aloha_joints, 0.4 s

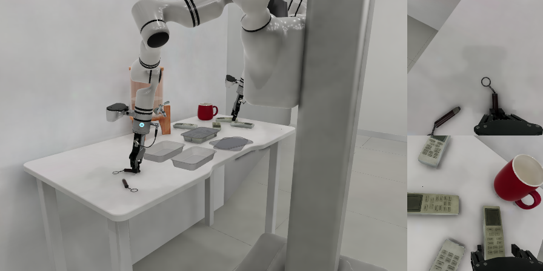R joints 29 79 -116 -36 80 46 -54, 413 -491 36, 33 -5 -94, 52 -83 22, 62. L joints -42 -77 156 75 -62 -49 -74, 347 318 14, 16 7 -98, 40 -91 0, 11. Camera -394 1014 425, 53 -80 -28, -83 -56 0
[-0.736, -1.341, 2.720, 1.312, -1.086, -0.848, -1.283, 0.18, 0.512, 1.377, -2.030, -0.622, 1.403, 0.802, -0.949, 1.00]

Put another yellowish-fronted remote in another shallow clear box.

[-0.736, -1.341, 2.720, 1.312, -1.084, -0.848, -1.285, 0.00, 0.549, 1.430, -2.001, -0.492, 1.444, 0.786, -1.056, 0.48]
